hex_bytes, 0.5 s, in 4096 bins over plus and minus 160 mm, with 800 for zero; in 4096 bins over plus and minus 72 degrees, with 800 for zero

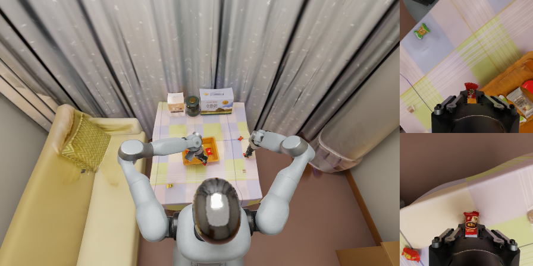R 327 1402 677, -14 99 5, -36 0 -93, 21. L 18 1299 573, 24 97 0, -79 20 57, 17. Camera 1415, -1 85 53, 100 1 0

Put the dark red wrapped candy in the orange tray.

79E80859E7FB803800FBD55393395B8B8885B67FD0
